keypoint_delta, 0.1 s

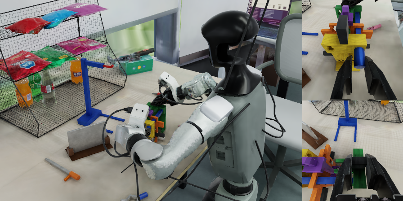R 14 595 1050, -80 50 34, 39 -1 92, 22. L -14 622 905, 33 50 80, 93 -2 -37, 17. Camera 710, 0 49 87, 100 0 0

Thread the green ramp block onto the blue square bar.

R497499495508500515490500475 L500500500484501507515500494
